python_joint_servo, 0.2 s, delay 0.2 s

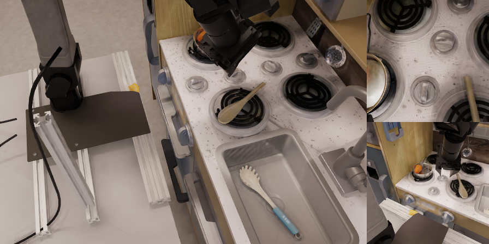R joints -14 93 60 -31 -20 -29, 342 -44 139, 48 23 -85, 35 -93 -6, 37. Camera 101 -533 675, 17 56 -81, 96 -29 0
arm.servo_j([-0.237, 1.625, 1.042, -0.536, -0.345, -0.504])
arm.gripper.move(0.037)

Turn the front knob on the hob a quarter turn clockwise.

arm.servo_j([-0.111, 1.712, 1.234, -0.841, -0.095, -0.297])
arm.gripper.move(0.036)
